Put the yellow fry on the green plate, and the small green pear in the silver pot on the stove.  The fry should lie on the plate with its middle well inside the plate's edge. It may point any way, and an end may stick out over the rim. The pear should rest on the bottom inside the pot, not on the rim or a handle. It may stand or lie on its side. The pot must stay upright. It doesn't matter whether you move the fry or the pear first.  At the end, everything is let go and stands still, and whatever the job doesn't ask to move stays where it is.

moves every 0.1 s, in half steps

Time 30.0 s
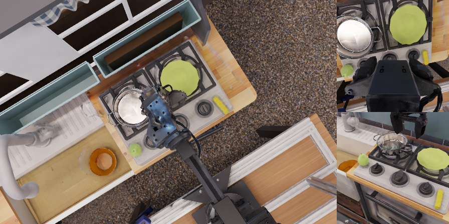C588 R499688261513599506409514461056

R524512499498492504471
R549520498499488510471
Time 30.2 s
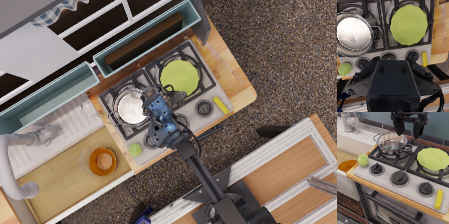C588 R501690261512599505412513455037

R579536498497490510484
R597540498499490510500
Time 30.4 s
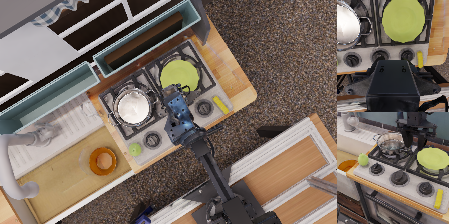C588 R509694261509600503415509449028

R603550497497492508500
R601556496495492507500
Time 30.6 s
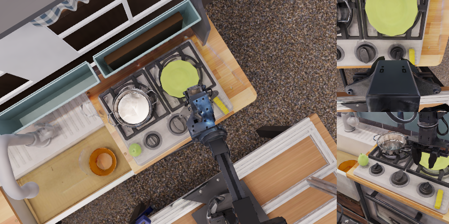C588 R519700261507600501418506444028

R587550497497492510500
R575546497497492508500
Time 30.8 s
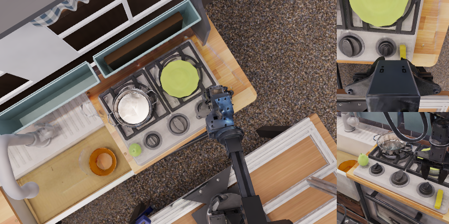C588 R528704261503600500421503439028

R551536498497490508500
R531526498497490508500
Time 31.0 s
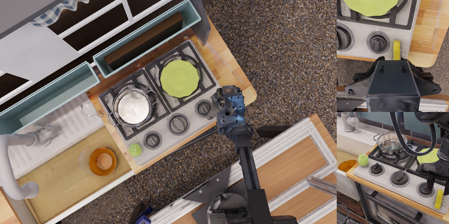C588 R532707260501600498424500434028

R516516498
R510510499
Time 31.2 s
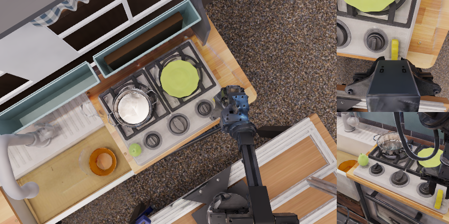C588 R534709260500600497426498433028

R504504500
hold
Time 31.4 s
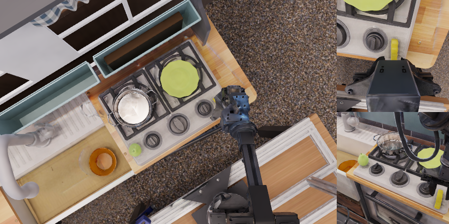C588 R534709260500600497426498433028

hold
hold
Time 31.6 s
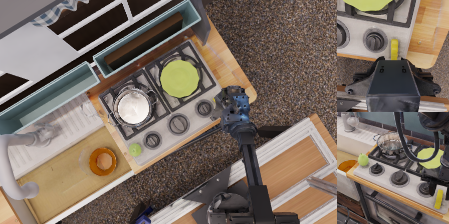C588 R534709260500600497425498434028

hold
hold
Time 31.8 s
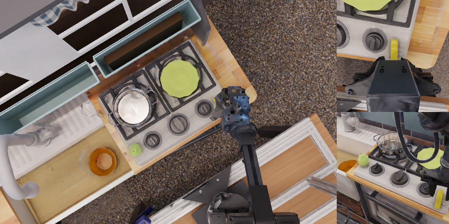C588 R534710260500600498425498434028

hold
hold
R500516500
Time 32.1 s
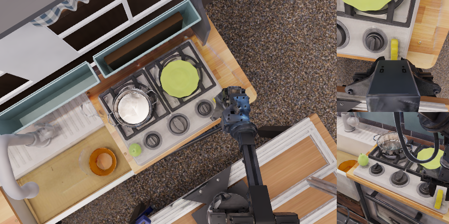C588 R534710260500600499425499434028

R500534500
R500534498
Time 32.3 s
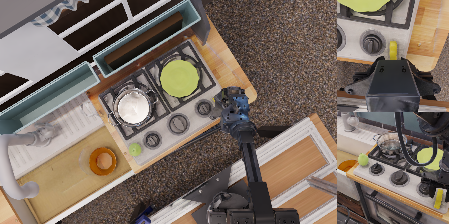C588 R534713261500600500425499434028

R500528496
R496520498
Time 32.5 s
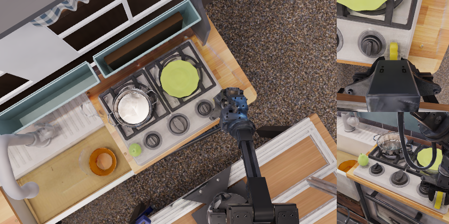C588 R534715261500600499425499434028

R494514497
R494510497
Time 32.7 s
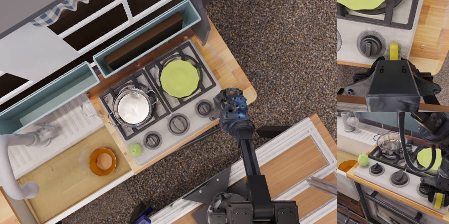C588 R534716260500600499425499434028

R496508500
R498506498498498500478
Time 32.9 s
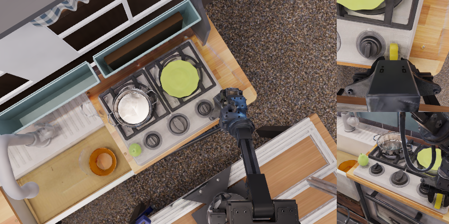C588 R534717261500600499425499434022

R498504498498498500478
R498502500498500500490
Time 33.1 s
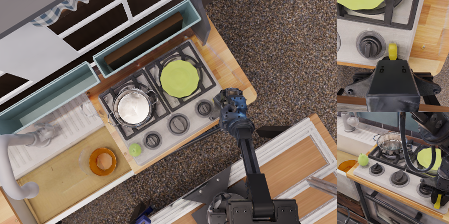C588 R534717260500600499425499434012

R498502500498500500494
R498502500498500500494
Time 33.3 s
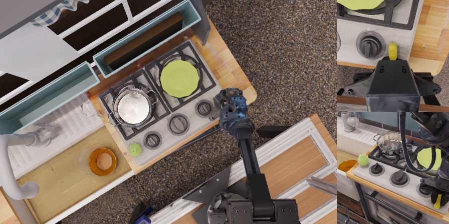C588 R534717260500600499425499434012

R498502500498500500495
R497476506502500500490
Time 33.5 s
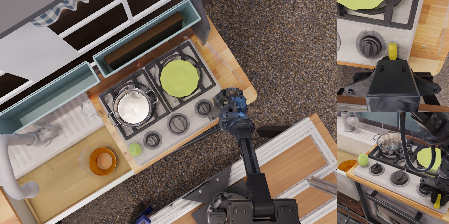C588 R534717260500600499425499434012

R497448512504498500490
R493444509502500502490
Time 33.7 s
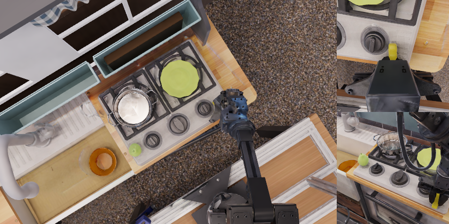C588 R534714259499600496425497434012

R490444513506504501490
R488462513
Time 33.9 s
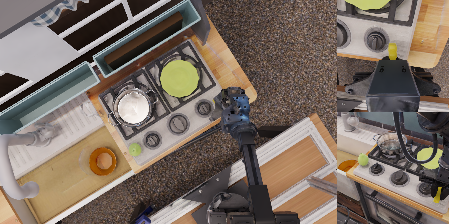C588 R533709260499600497424497435012

R489476511
R493486507
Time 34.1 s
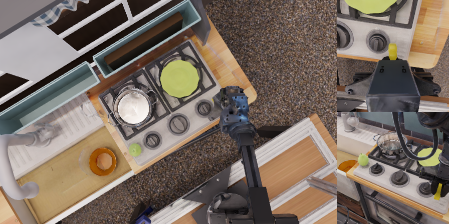C588 R532708260499600497424497435012

R497488506
R498490504
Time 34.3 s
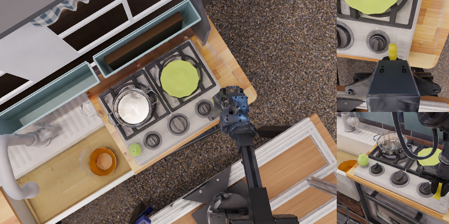C588 R532708260499600497424497435012

R497492506
R497492506
R497492506
R498492504
R498492504
R497492506
R497492506
R498492504
R498492504
R497492506
R497492506
R498492504
R498492504
R497492506
R497492506
R498492504
R498492504
R497492506
R497492506
R498492504
R498492504
R497492506
R474498517498500500490
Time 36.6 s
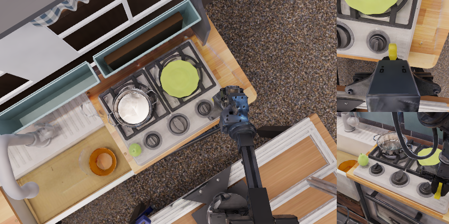C588 R532707261499600498424498436012

R452502528
R439500539498496498490
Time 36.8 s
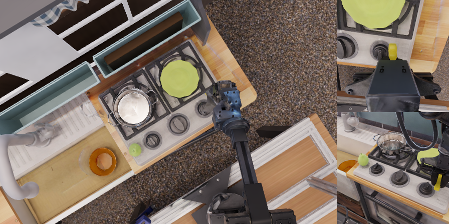C588 R527707264498600499423498436012

R437502540497494496490
R443500537499494496490
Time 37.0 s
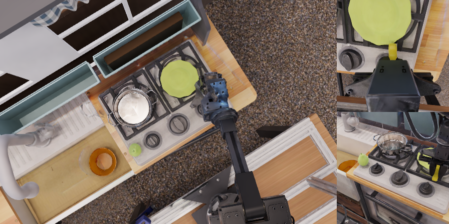C588 R520707268499600498423498436012

R445498534500494496490
R448498532
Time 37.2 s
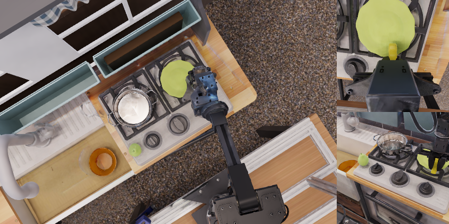C588 R515707271499600498424498435012

R454498529
R463504522
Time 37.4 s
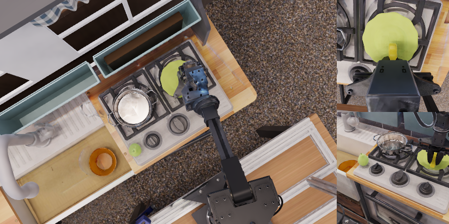C588 R511707274499600498424498435012

R471506519
R476506513
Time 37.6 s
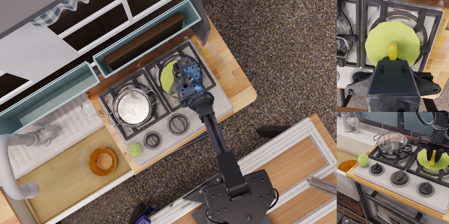C588 R509708275499600498424498435012

R485510510
R489512509
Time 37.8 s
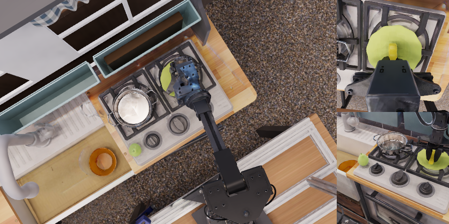C588 R508709276500600497424498435012

R493508509
R496508503
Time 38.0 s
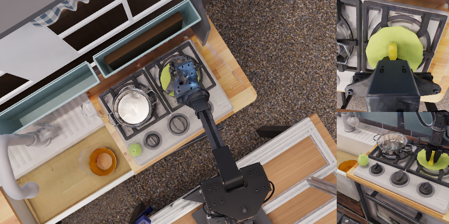C588 R507710276500600497424498435012

R500508498
R500510496500498498490
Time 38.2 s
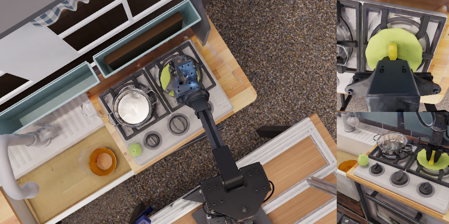C588 R507711276499600498424498434012

R500508498
R498504500
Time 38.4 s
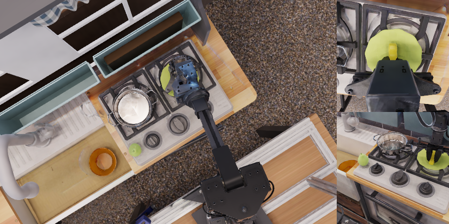C588 R507711277499600499424499434012

R498506500
R498506500500498498514
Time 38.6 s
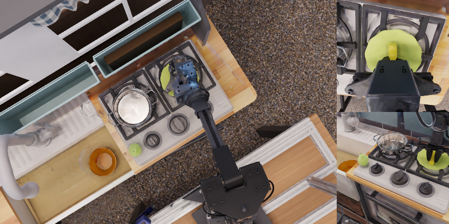C588 R507711277499600499424499434013

R498504500498498498514
R498502500498498498510
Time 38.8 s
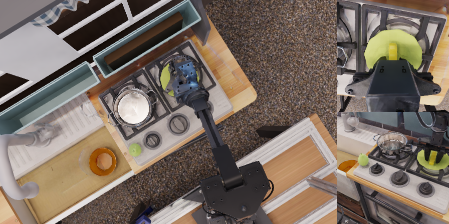C588 R507711277499600499424499434024

R498502498
hold
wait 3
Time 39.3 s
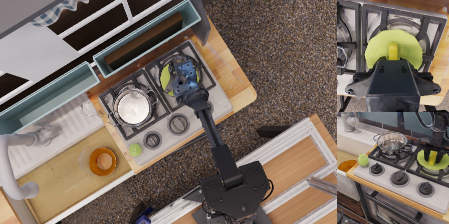C588 R507711277499600499425499434024

hold
hold
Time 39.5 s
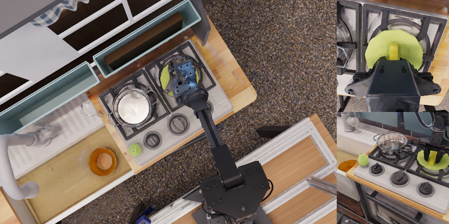C588 R507711277500600499425499434024

hold
hold
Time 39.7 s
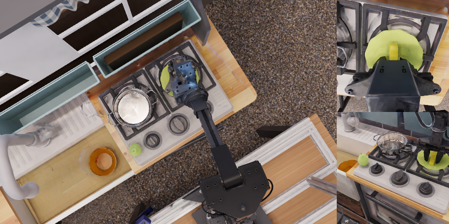C588 R507711277500600499425499434024

R496458503504502500517
R493418505506502501517
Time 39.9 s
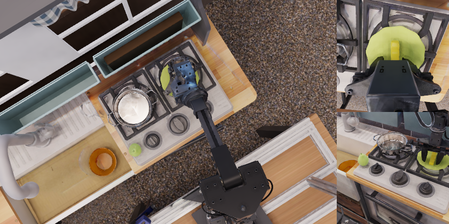C588 R507710275502600495424498434036

R471432460504504500509
R447450423504506502500
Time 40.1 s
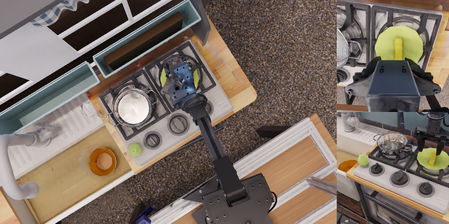C588 R503702272501600499422500437040

R432476399502502502500
R430494395502504502500
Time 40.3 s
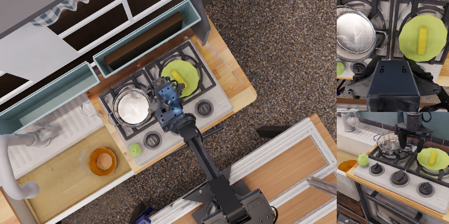C588 R497701261501600498420500439041

R430496397502504502500
R430494397502502502500
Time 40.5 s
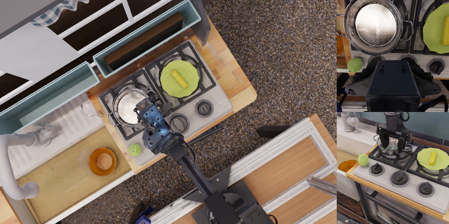C588 R490701251502600498419500442041

R434502401502502502500
R439506410502502502500
